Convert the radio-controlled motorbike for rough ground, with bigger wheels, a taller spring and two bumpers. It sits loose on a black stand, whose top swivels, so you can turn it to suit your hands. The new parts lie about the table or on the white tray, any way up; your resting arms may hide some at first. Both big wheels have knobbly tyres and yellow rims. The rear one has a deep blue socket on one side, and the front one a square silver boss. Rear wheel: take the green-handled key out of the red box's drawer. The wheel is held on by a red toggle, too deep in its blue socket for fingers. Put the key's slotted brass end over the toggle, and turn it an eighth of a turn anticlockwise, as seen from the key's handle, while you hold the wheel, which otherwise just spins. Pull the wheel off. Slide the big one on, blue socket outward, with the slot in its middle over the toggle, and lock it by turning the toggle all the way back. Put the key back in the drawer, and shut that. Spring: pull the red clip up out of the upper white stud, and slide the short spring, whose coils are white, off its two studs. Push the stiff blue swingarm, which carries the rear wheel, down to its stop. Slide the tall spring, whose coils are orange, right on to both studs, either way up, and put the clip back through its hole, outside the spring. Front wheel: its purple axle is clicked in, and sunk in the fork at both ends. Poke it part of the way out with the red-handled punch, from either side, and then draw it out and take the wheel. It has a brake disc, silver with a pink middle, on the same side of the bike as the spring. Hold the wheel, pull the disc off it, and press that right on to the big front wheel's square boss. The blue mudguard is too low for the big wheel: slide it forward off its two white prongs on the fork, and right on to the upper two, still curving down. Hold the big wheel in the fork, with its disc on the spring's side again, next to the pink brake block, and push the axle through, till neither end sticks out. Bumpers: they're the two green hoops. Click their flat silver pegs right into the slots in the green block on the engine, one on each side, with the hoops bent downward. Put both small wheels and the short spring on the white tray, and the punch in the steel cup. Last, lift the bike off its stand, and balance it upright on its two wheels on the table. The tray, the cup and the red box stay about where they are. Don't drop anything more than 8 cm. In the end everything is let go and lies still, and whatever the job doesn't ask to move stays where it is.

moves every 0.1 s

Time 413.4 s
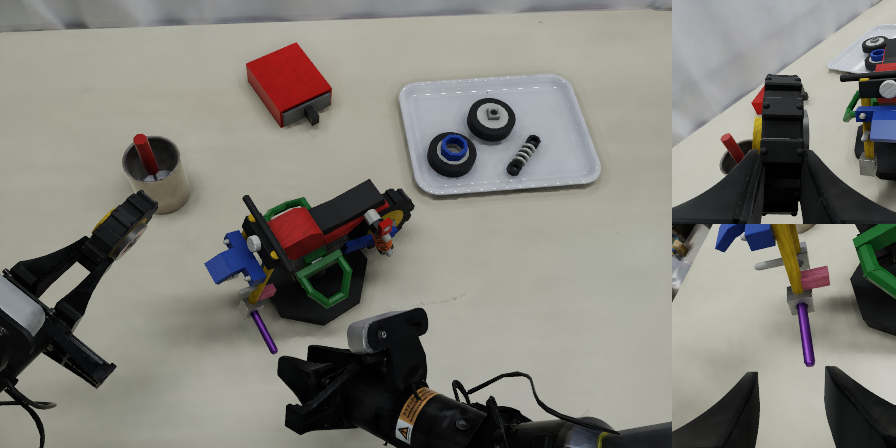C563 R491658295428549549569555546034 L445635311545528584575538447021

R495525507505497493500 L486540490490506513490
R495521505502498495500 L492533491490506507490
R497514502501498496500 L499532490488509502490
R501509500500499497500 L504533489485511497490
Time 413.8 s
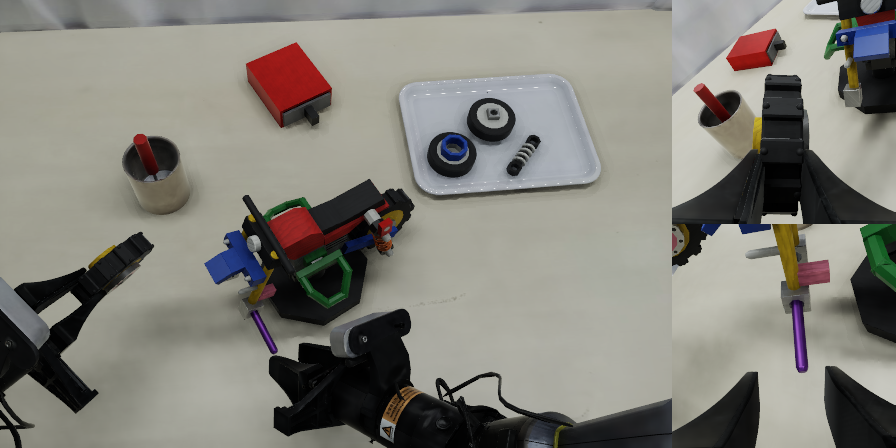C563 R488662296428549550570552550034 L442647308548544575567537435021

R503509499499499497500 L510532489483512493490
R504509499499499497500 L514529490483512491490
R504509499499499497500 L517527490483512489490
R504509499499499497500 L520525489484512488490
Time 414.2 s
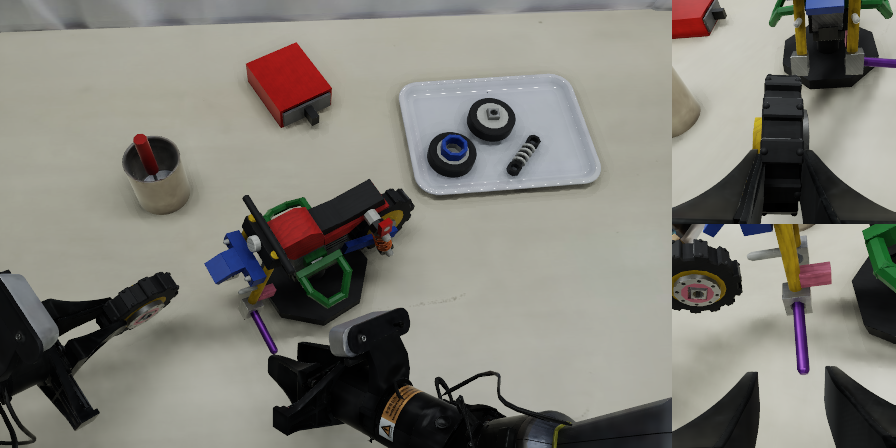C563 R488662297428549550570551550034 L445658305562553558560516421021

R504509498499499497500 L516515492489508491490
R504509498499500497500 L518509496492506493490
R504509498499500497500 L520506499493504493490
R504509498499499497500 L518506500493503494490
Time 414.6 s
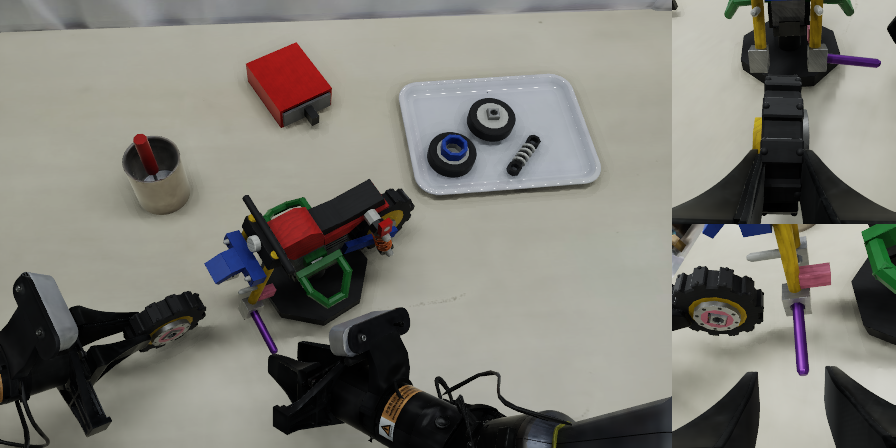C563 R488662297428549550570551550034 L451662303570554547552505415021

R505509498499499497500 L515504504495500495490
R504509498499499497500 L512502506497498497490
R504509498499499497500 L510500507498497498490
R504509498499499497500 L509500507498497498490
